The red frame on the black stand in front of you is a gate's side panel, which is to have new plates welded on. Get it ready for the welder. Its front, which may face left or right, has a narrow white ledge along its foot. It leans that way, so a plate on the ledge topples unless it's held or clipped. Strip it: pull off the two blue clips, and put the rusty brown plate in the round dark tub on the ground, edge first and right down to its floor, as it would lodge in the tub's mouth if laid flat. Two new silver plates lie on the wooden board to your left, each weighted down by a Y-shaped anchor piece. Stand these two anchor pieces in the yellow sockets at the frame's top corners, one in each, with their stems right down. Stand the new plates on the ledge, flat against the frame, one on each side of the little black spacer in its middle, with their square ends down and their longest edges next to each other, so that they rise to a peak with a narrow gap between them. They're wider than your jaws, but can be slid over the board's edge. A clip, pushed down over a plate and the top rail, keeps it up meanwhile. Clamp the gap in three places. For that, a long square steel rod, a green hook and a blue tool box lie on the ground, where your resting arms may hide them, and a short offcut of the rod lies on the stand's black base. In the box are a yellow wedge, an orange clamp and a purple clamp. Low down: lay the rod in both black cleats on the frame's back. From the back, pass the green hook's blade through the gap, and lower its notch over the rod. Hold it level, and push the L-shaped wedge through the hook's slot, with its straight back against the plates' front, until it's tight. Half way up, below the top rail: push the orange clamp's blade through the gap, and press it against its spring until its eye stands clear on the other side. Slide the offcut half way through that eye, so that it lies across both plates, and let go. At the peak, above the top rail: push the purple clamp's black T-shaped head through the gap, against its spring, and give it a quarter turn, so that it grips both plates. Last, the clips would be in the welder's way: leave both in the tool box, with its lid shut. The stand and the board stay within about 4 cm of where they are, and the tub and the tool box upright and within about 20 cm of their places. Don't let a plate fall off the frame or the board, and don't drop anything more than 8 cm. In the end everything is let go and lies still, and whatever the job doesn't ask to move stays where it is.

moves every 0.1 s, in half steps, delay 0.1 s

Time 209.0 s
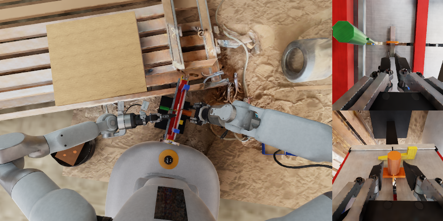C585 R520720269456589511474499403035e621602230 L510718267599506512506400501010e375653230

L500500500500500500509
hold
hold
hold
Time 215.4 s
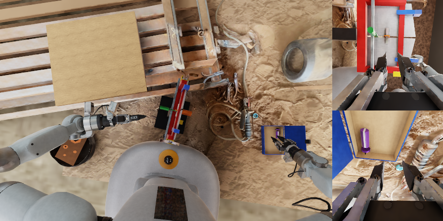C585 R656787238490589544401496485032e633634196 L476714265599506512506400501019e364636219

R534518497499510496500
R534518497501512496500
R532518495499510496500e494524491
R526514497500508498500
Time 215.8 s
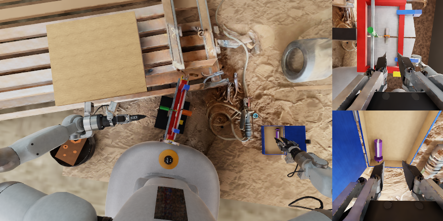C585 R662791236495590544400498492032e632639197 L476714265599506512506400501019e364636219

R523510501502508498500
R518508500500506498500
R515508501500506498500
R515506503
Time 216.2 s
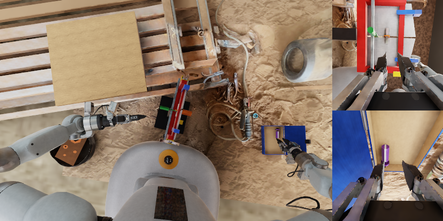C585 R666793236498590544400499497032e631642196 L476714265599506512506400501019e364636219

R512506499500504500500
R513506501
R511506502500504498500
R507504503
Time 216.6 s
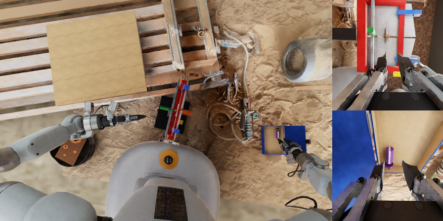C585 R668794235500590544400500499032e631644196 L476714265599506512506400501019e364636219

hold
hold
R499500504
R499500504
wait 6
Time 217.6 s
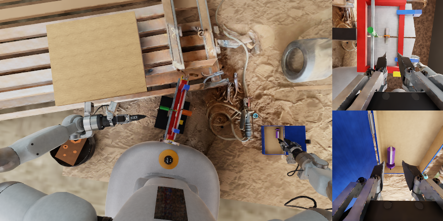C585 R668794236500590544400500500032e629647196 L476714265599506512506400501019e364636219

hold
R503522512
R503546524502502500500
R503548524
R507538513
R514522507
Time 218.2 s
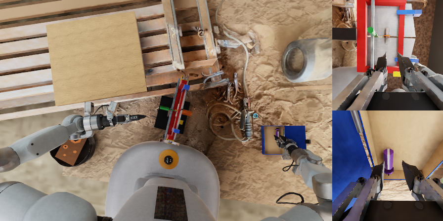C585 R667803241500589545400500501032e625655198 L476714265599506512506400501019e364636219

R509514504
R508506500
R506500499
R503500497500498500468
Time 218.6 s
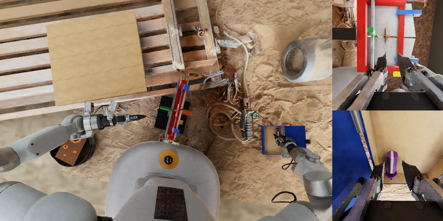C585 R668805241501589545400500501032e622660198 L476714265599506512506400501019e364636219

R503500497500498500468
R503500497500500500479
R502500498500500500483
R502500498500500500483
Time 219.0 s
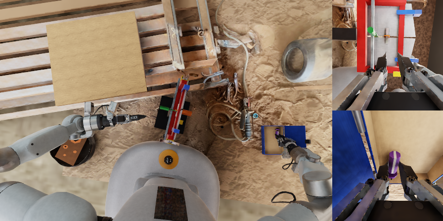C585 R668805241500589545400500501018e624657198 L476714265599506512506400501019e364636219

R502500498500500500483
R500474498
R496450499
R493436504
R480440504
R481466506
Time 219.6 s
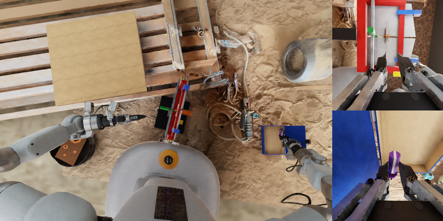C585 R668794241501590545400501501018e629647198 L476714265599506512506400501019e364636219

R488490503
R492502500
hold
hold
